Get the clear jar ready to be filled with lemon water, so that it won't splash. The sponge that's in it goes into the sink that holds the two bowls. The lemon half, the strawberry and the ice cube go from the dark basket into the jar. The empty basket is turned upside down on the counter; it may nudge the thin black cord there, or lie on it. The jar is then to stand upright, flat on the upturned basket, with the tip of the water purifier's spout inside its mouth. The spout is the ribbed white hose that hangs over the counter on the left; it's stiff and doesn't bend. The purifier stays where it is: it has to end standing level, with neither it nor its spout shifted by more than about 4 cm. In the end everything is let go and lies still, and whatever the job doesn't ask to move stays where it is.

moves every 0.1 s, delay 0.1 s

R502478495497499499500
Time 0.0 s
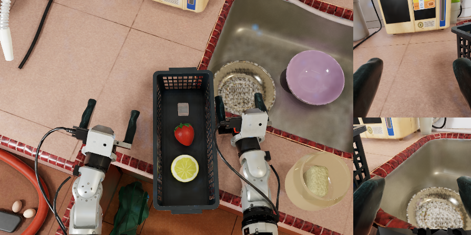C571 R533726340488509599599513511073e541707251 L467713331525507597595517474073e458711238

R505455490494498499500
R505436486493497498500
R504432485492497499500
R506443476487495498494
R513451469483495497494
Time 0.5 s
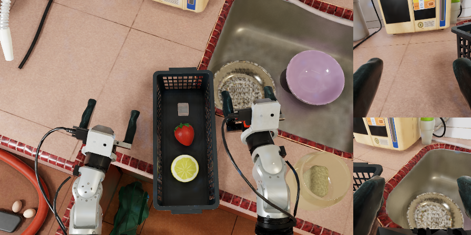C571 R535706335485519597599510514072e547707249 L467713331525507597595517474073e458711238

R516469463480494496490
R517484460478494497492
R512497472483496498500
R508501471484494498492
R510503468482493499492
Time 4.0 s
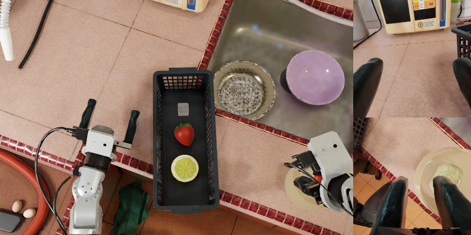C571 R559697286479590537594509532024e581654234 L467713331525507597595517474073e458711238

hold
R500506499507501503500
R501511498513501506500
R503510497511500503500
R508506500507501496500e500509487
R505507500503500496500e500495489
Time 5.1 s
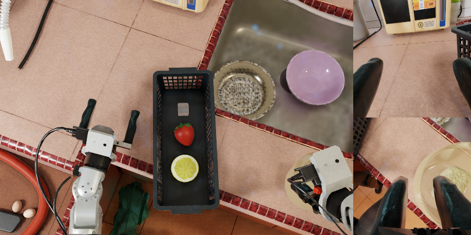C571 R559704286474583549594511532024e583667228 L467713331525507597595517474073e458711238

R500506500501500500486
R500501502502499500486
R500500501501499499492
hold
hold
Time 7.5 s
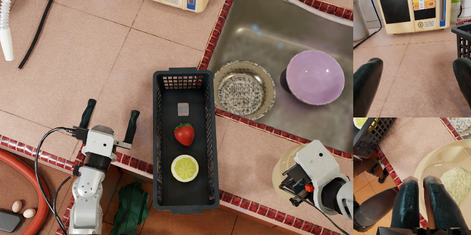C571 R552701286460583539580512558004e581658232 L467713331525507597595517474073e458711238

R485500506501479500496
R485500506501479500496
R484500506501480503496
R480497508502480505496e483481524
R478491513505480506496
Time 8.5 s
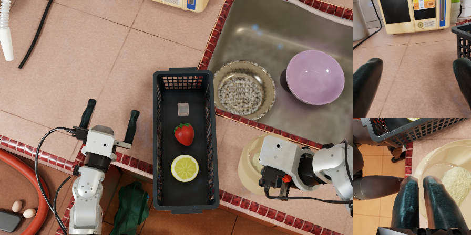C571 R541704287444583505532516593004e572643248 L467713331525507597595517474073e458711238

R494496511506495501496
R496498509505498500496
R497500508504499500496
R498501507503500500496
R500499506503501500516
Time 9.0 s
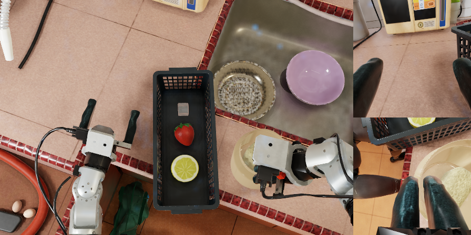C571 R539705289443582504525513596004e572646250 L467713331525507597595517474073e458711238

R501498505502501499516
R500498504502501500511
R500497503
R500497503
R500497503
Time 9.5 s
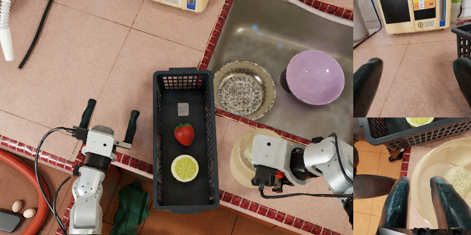C571 R539706290444583505525512596018e573647250 L467713331525507597595517474073e458711238

R500498502
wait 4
R500482502502501500508
R500465503503502501508
R500464502504504502517
R500474502504506503514
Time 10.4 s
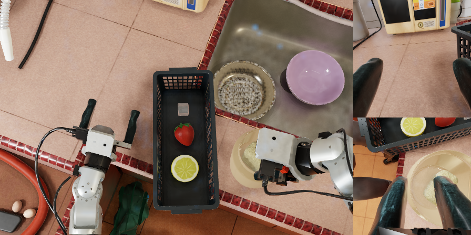C571 R539698292443582511527505596028e573645248 L467713331525507597595517474073e458711238

R499487500502505503507
R498495499
R498500498
R498500498
R498500499
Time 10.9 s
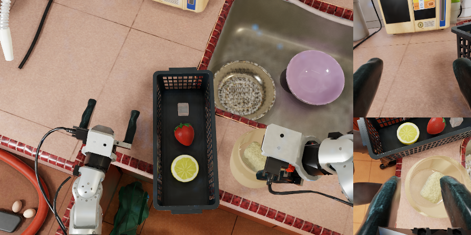C571 R539693292442580516531503595038e575645244 L467713331525507597595517474073e458711238

R498500499
hold
hold
hold
Re500500500
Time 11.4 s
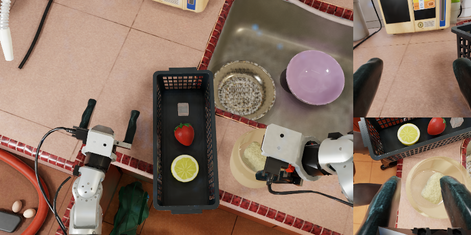C571 R539692292442580516532504595038e575645244 L467713331525507597595517474073e458711238

R502500500e500500500
R504499501500502499500e500499498
R507499502501503498500e500498497
R510499502501505498500e501498496
R513500502500507498500e501499495
R514500502500508498500e502499494
R516500502500508498500e502499494
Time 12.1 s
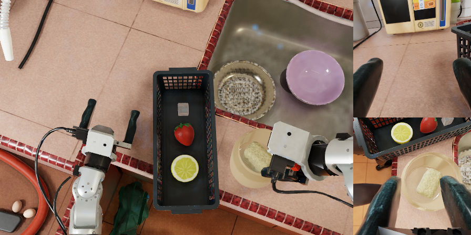C571 R542690293444580522537500593038e575644242 L467713331525507597595517474073e458711238

R517499502500509498500e502500493
R518500502500510499500e502500492
R519500502500511499500e503501492
R519501501500512500500e503502492
R519503501499512501500e503503492
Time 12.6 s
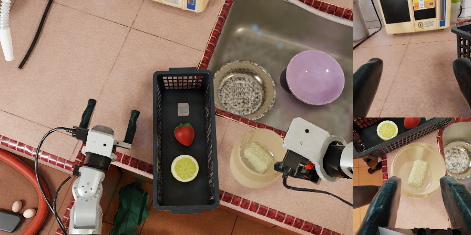C571 R548688295448579533549496587038e576644239 L467713331525507597595517474073e458711238

R518504500498511501500e503504493
R517506500498511502500e503504495
R515504501499511503500e504506495
R512505501498510503500e503506496
R509506502498509503500e503506499
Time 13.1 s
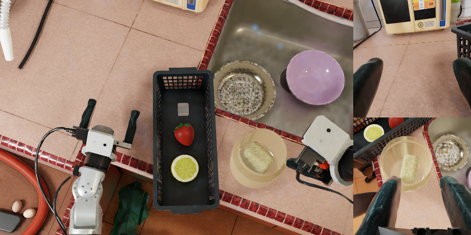C571 R554687296450576542563499578038e578647236 L467713331525507597595517474073e458711238

R506505503498508504500e503507500
R503506503498506505500e504510502
R500506504497505505500e505512505
R495504506498503504500e505515507
R487494512503500504500e506518510
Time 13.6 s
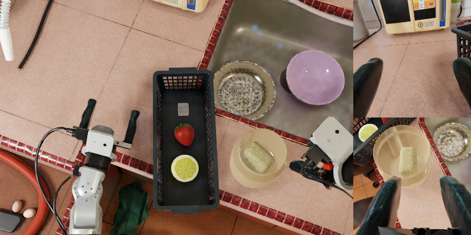C571 R557694295451577540572510568038e579649236 L467713331525507597595517474073e458711238

R480482518508497504500e507521511
R478477521509496503500e507521513
R478474523510495501500e507519514
R481473522510495499500e505513514
R485479517507496497500e504503514
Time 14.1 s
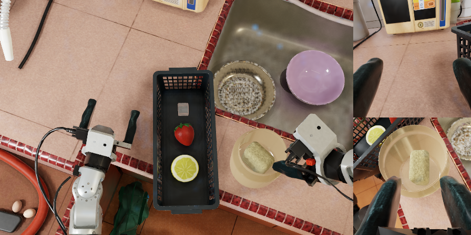C571 R549697297445576535570518569038e578653241 L467713331525507597595517474073e458711238

R490494507500497496500e503497514
R494508501495498495500e503496514
R495511499494498493500e503495514
R495509499494498492500e503493514
R497509499495498492500e503492513
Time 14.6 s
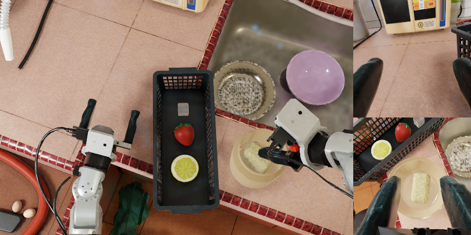C571 R542692301446577534565513575038e576653247 L467713331525507597595517474073e458711238

R499508499495499492500e503491512
R500507498496499492500e504491511
R501506498496499492500e504490511
R502505498497500492500e504490510
R502504498497500492500e504490510
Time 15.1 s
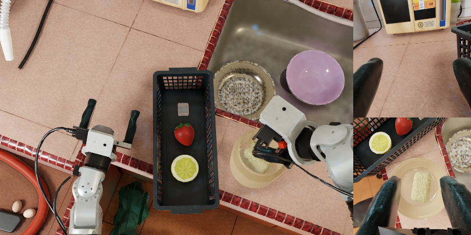C571 R540692302454584529563507577038e573650251 L467713331525507597595517474073e458711238

R503505498496500493500e505493511
R503504499496500493500e505494512
R502503500497500494500e505495512
R501502501497499494500e505495513
R501503501496500496500e505497513
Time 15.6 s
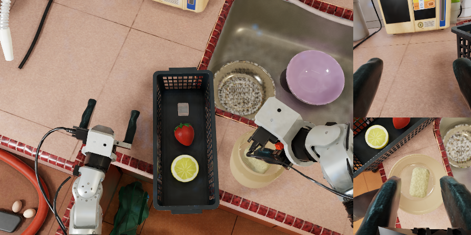C571 R541692301460587529563503577038e572646251 L467713331525507597595517474073e458711238

R500501502497499496500e505497513
R500500503497499496500e505497513
R499500503498499496500e505497513
R499499503498499496500e505497513
R499499503498499496500e505497513
R499499503498499496500e505497513
R499499503498499497500e505497513
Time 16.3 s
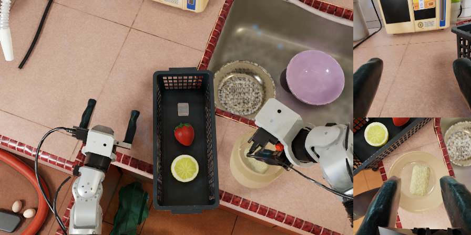C571 R541693300461587529564503577038e572646251 L467713331525507597595517474073e458711238

R499500503497500497500e506498513
R499501503497500498500e506498514
R499500503497500498500e506498513
R499500503497500498500e506498513
R499500503497500498500e506498513
R499500503497500499500e506498514
R499500503497500499500e506498513
R501500500500500500500e500500500
R502499500500501499500e500499499
R505497500501501498500e500498498
R509496500501502498500e501497496
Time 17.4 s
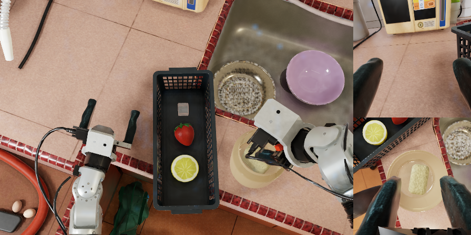C571 R542692300463588529563501577038e572646250 L467713331525507597595517474073e458711238

R512496500501503497500e501496495
R515495500501505497500e501496494
R518494499501506497500e502496493
R521494498501507497500e502496491
R523493498501508496500e502495491
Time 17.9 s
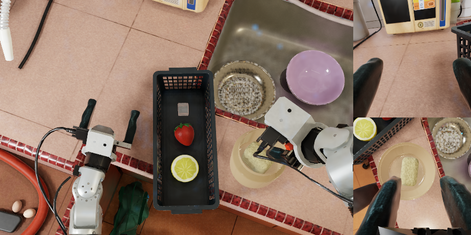C571 R547689301469589534568495574038e573644248 L467713331525507597595517474073e458711238

R524493497501508496500e502496490
R526494496500509497500e503497489
R527495495500510498500e504498488
R528495493500511499500e504500488
R527496492500511500500e505501487
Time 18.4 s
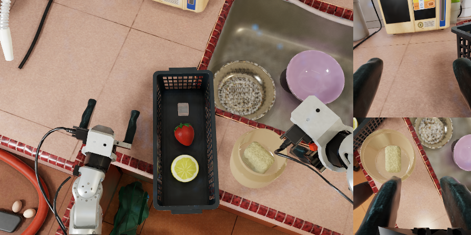C571 R557684300477588542576489564038e574642243 L467713331525507597595517474073e458711238

R526498491500511501500e505502488
R525500491499511502500e505504489
R523503490498510503500e505505490
R520505491498510504500e505507491
R516506492499509506500e506508492
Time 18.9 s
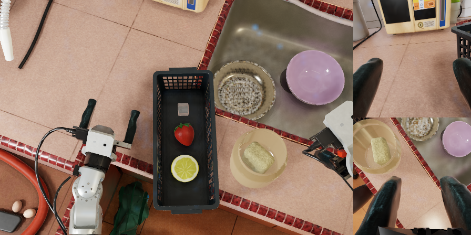C571 R567682297481586547585491552038e577644237 L467713331525507597595517474073e458711238

R512507493498507507500e505509494
R507507495499505508500e505510496
R503508497498504508500e505512499
R498510498498502509500e506515502
R492513499496500510500e506517507
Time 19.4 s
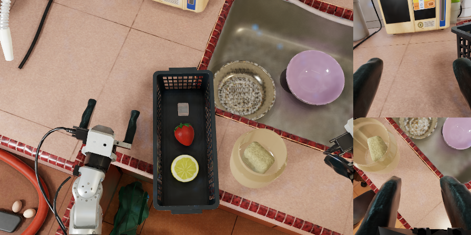C571 R570683295476583550590501544038e579649235 L467713331525507597595517474073e458711238

R490521497492499510500e506520510
R491533494486498507500e504516513
R490531493486498505500e501510512
R484519499491496505500e500508514
R482514501492494503500e499506516
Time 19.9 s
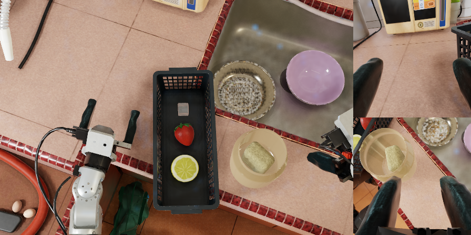C571 R563688297460581544586516548038e581655240 L467713331525507597595517474073e458711238

R480512502492493502500e497504517
R480511501492492500500e496501518
R480510501492492499500e495499518
R481508500493492498500e494497517
R482506500493492496500e493495517
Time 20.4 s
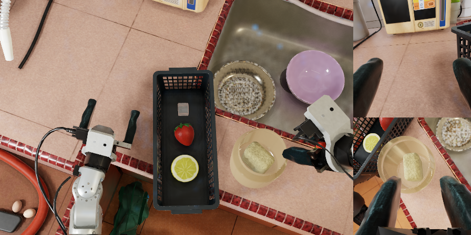C571 R552690299453582532578522558038e579656249 L467713331525507597595517474073e458711238

R484504500494492495500e492493516
R485502500495492493500e491491516
R488502499495493492500e491490514
R490500499496494492500e490489513
R493499499496495491500e490488511
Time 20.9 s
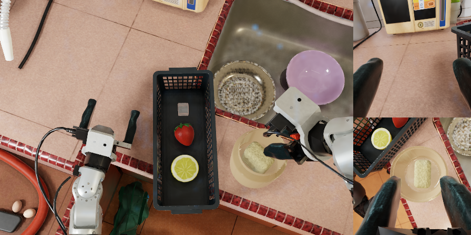C571 R544689300457588522571518568038e575652256 L467713331525507597595517474073e458711238

R495498500497496491500e490487509
R497497500498496490500e490487508
R499497500498497491500e491488506
R500497500499498491500e492489505
R500496500499499492500e492490504
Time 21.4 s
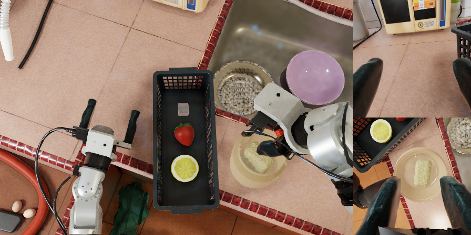C571 R541686301468593517567510574038e570647260 L467713331525507597595517474073e458711238

R501496500500499493500e493491503
R502496500500499494500e494492502
R502497500500500495500e495493501
R501498500500500496500e496495501
Re497497501
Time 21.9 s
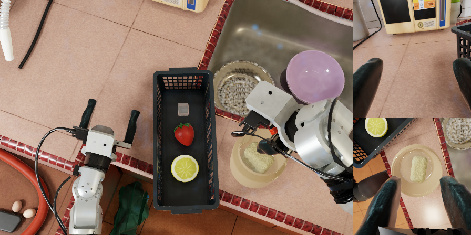C571 R541684301476596517566503575038e568643261 L467713331525507597595517474073e458711238

Re499498501
hold
hold
hold
hold
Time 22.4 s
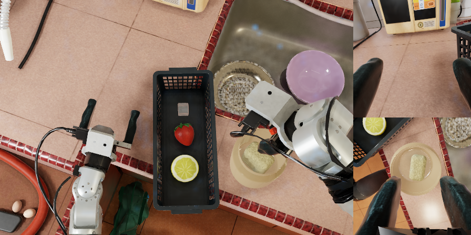C571 R542684301478596517566502575038e567642261 L467713331525507597595517474073e458711238

hold
hold
hold
R501510499496503495500
R502518498493505492500
R503522497491506491500
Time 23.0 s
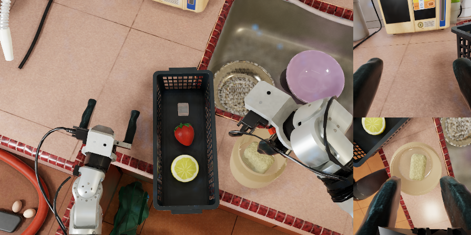C571 R541686301481597515567502574038e566642262 L467713331525507597595517474073e458711238

R504515497494505494500
R504512498495504495500
R503511498496504496500
R503512498496504496500e493497504
R503510498496504496500e494495503
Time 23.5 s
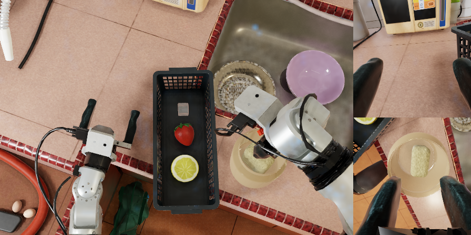C571 R542692300491599508571501570038e563644267 L467713331525507597595517474073e458711238

R501510497495503497500
R502511497495503496500
R503510498496503496500
R503508498497503497500
R503505498
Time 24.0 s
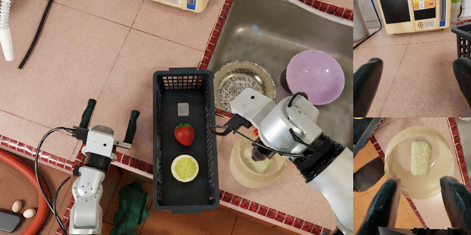C571 R542696300496600503573501568038e560643269 L467713331525507597595517474073e458711238

R502502498e499495498
Re499495498
hold
R502502499
hold
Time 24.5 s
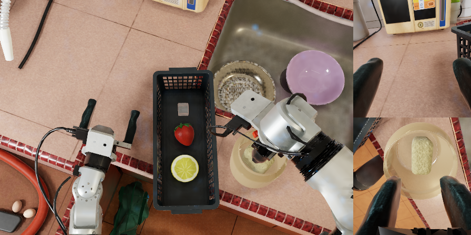C571 R542697299497600501574501567038e559643269 L467713331525507597595517474073e458711238

R501499501
hold
hold
hold
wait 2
R501510501
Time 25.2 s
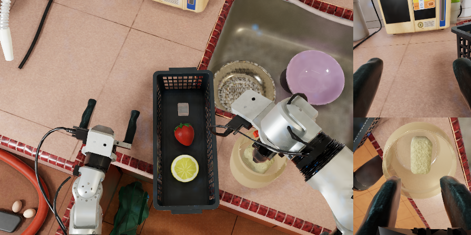C571 R542696299498600501575501567038e560643269 L467713331525507597595517474073e458711238

R502521502
R501529501
R498527502
R496523502e501507502
R496513501e499500501
